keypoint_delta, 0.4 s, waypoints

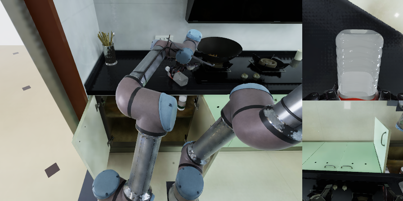R 539 186 411, 10 87 49, -99 10 3, 88. L 174 541 890, -17 94 29, -87 -1 -49, 59. Camera 583, 1 66 75, 100 -1 0

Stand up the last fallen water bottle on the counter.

R500500500504500500496500500 L500463500535501520465500481
